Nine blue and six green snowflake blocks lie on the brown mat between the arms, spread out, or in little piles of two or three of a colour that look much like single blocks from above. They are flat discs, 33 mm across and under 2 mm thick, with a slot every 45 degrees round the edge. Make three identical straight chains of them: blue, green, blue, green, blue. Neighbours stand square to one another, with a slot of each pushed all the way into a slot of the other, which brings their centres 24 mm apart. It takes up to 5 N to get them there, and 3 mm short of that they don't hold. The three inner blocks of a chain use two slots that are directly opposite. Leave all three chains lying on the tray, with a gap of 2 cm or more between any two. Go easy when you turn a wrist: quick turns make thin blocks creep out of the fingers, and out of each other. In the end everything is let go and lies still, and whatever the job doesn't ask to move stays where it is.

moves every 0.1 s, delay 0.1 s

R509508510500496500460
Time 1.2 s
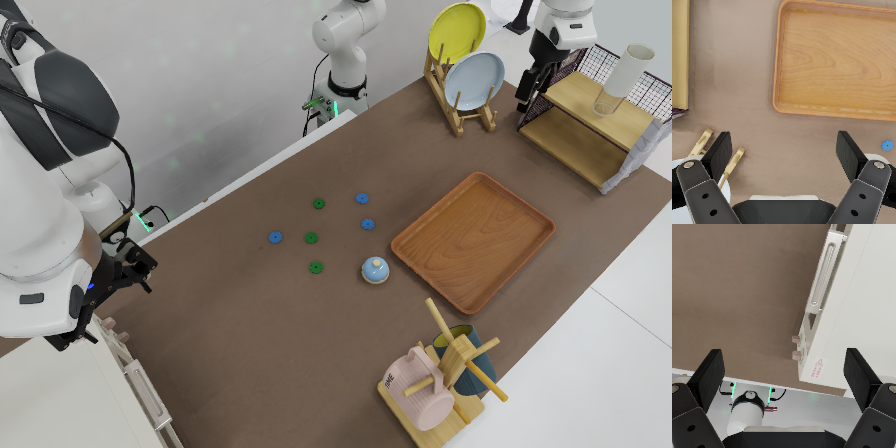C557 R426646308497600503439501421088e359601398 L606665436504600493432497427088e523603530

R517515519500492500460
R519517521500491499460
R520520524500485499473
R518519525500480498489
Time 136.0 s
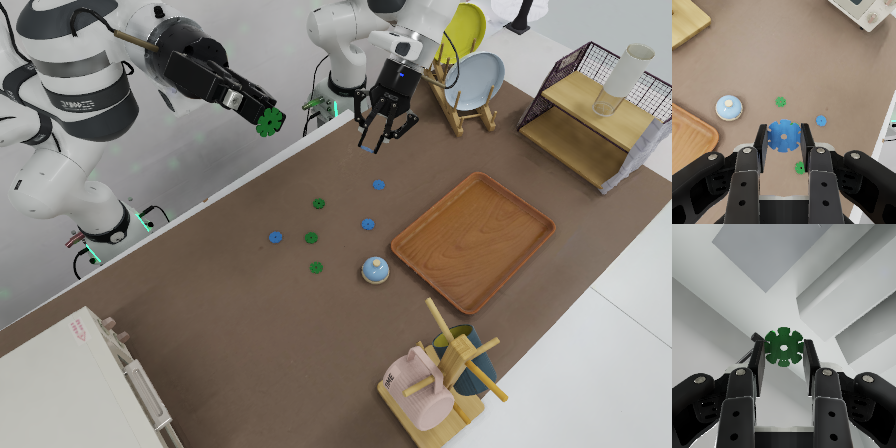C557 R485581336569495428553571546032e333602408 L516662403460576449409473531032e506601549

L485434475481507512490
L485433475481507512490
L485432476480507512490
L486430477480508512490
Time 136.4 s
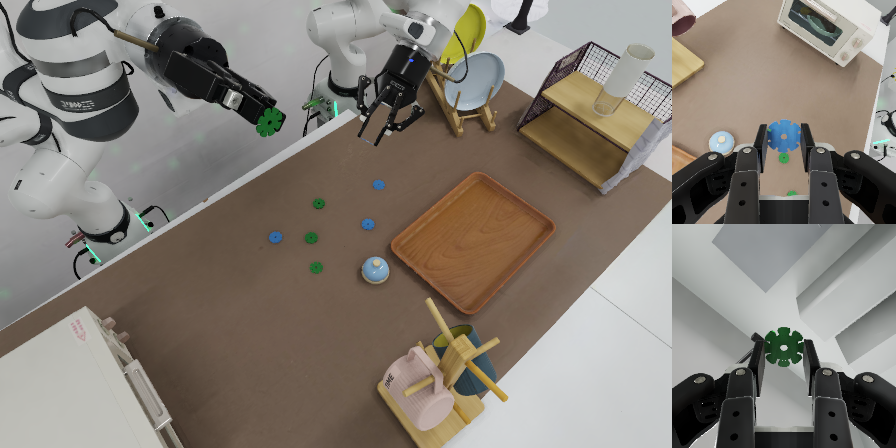C557 R485581336569495428553571546032e333602408 L515649395451564441413468537032e508600546

L487430478479508512490
L487428478479507512490
L487427479479507512490
L487426480479506512490
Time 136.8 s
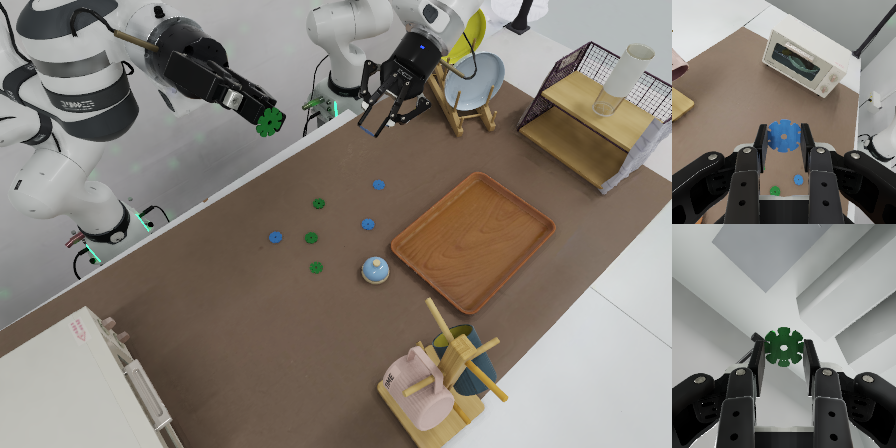C557 R485581336569495428553571546032e333602408 L514635388443550434418465545032e511600542

L488425480478506512490
L489424481478506512490
L489424482477506512490
L490423483477506512490
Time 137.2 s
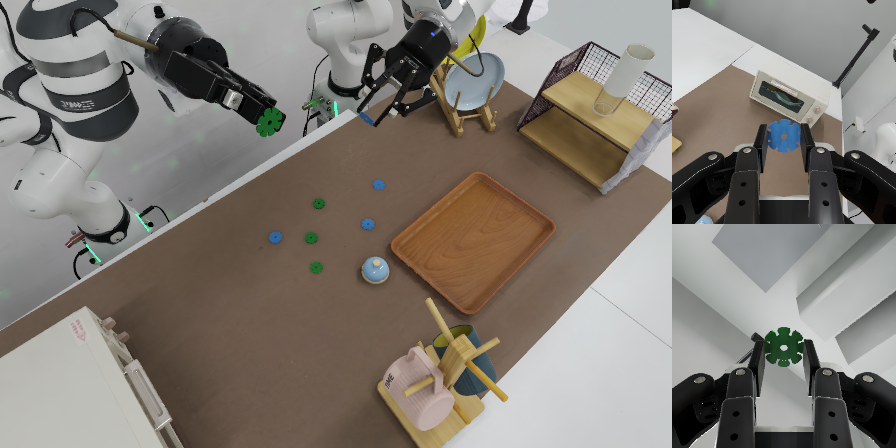C557 R485581336569495428553571546032e333602408 L513621381437534430423463552032e513601537

L490422483477505512490
L491422484477505512490
L491422484477505512490
L490422485476504512490
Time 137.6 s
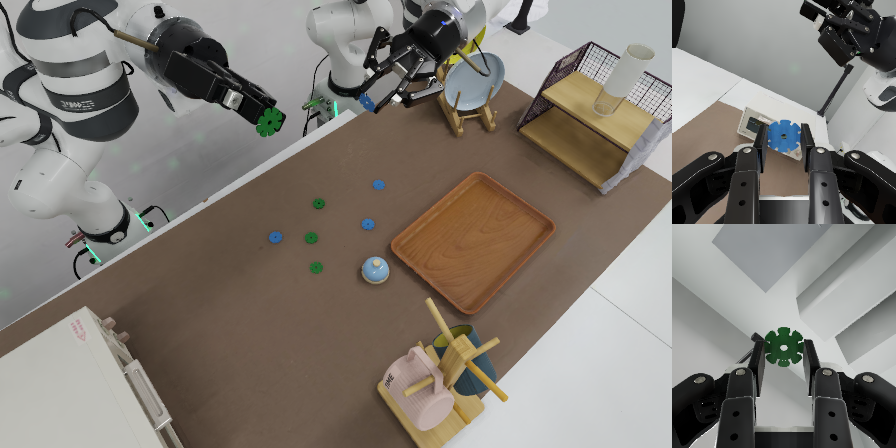C557 R485581336569495428553571546032e333602408 L513607374432516428429462559032e515602532

L489422484476504512490
L488423483476503512490
L485424482476503512490
L483425480476503512490
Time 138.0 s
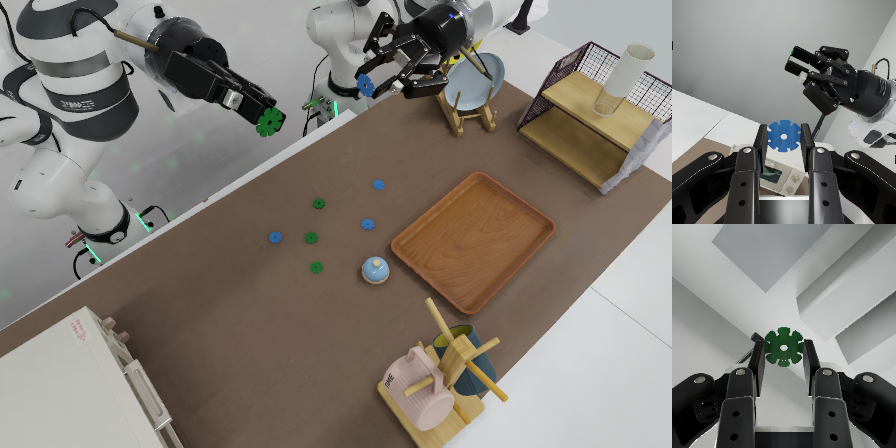C557 R485581336569495428553571546032e333602408 L511594366430497429434463566032e516603524

L479429478476503512490
L477431477476502513490
L474437475476502513490
L472441475476501513490
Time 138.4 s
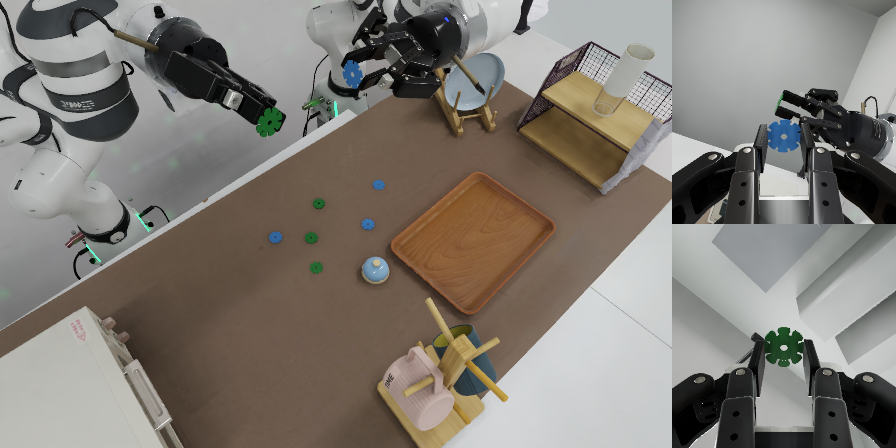C557 R485581336569495428553571546032e333602408 L506584357430479432440466573032e517607515

L471447476480500510490
L473452479484499508490
L478454484487498506490
L487455494488498505490
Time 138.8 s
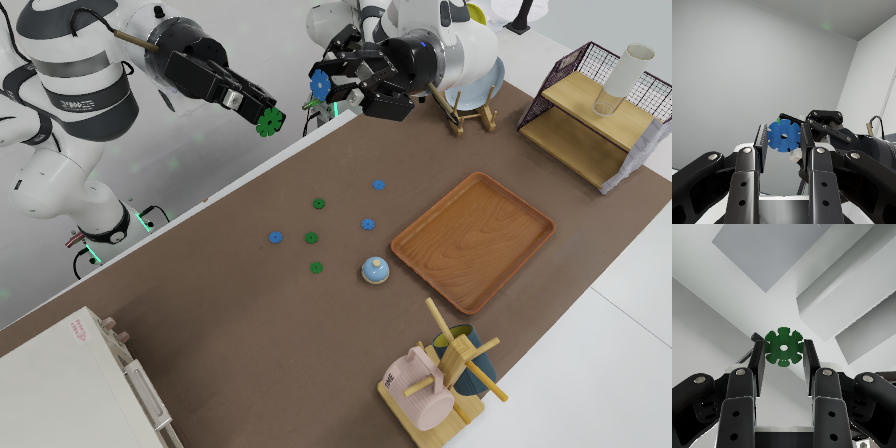C557 R485581336569495428553571546032e333602408 L496580347430467436444469577032e517612504

L490457498489497504490
L493459500490497503490
L492460501490497503490
L492460503491498503490
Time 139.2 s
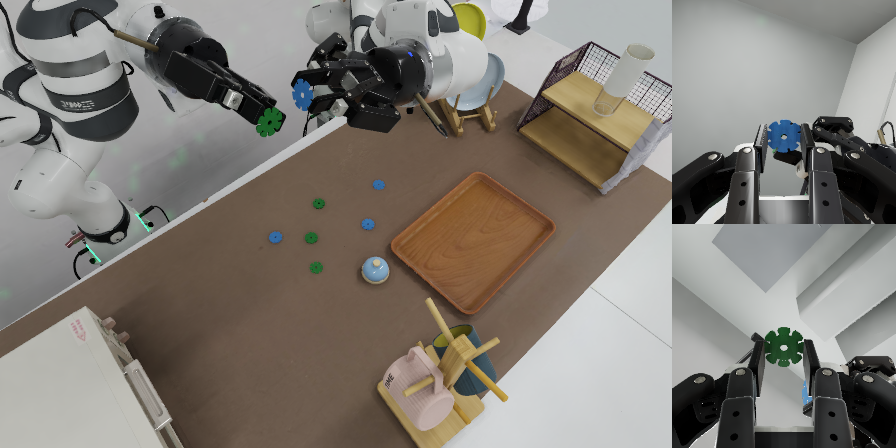C557 R485581336569495428553571546032e333602408 L492579342431465437444470577032e517615498

L492461504491498503490
L495462506491498503490
L495463507491498503490
L495463507492498503490
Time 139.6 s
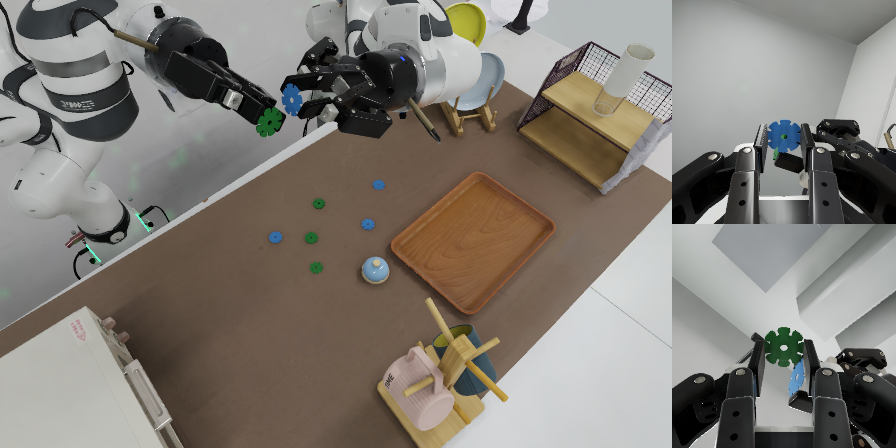C557 R485581336569495428553571546032e333602408 L490579339431464437444470578032e516617496

L494463506492498503490
L495462508492498503490
L497462509492498503490
R501500502 L498463511492499503490
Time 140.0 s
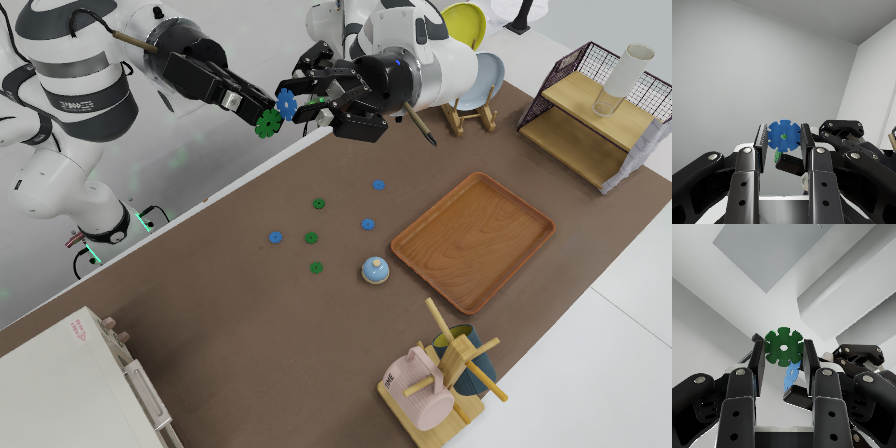C557 R484581336569495428554571546032e333602408 L489578338432464437444470577032e516619494

R502500503 L498463512492499503490
R502500503 L498463513492499503490
R502501503 L498463513492499503490
R501501503 L499468512493499503490
